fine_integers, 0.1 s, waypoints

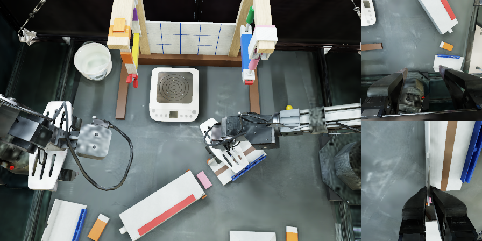R 11 -70 47, 0 -2 -100, -80 -60 2, 3. L -58 239 279, -1 -16 -99, -100 1 1, 59. Camera -183 23 836, 36 2 -93, 5 -100 0
1097,-7019,4716,27885,-14005,81,282,-5827,23926,27890,21284,-21436,1620,5910

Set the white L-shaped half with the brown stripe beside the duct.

1129,-6434,5400,27976,-14140,-10,0,-5876,23943,27878,21401,-21281,1470,6028
